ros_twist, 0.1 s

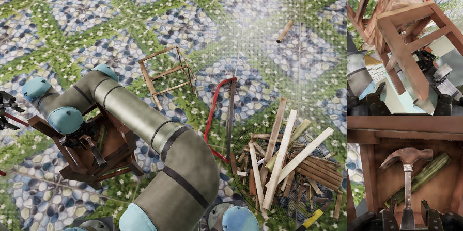R 352 236 355, -23 -16 -96, 56 -83 0, 42. L 438 462 448, -50 -84 -21, 66 -53 53, 68. Camera 62 -62 1187, 40 -5 -91, -12 -99 0

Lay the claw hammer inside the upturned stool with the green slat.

right_twist: {linear: {x: -0.001, y: 0.001, z: -0.008}, angular: {x: 0.00, y: 0.00, z: 0.00}}
right_gripper: {position: 0.042}
left_twist: {linear: {x: 0.000, y: 0.000, z: 0.000}, angular: {x: 0.00, y: 0.00, z: 0.00}}
left_gripper: {position: 0.068}
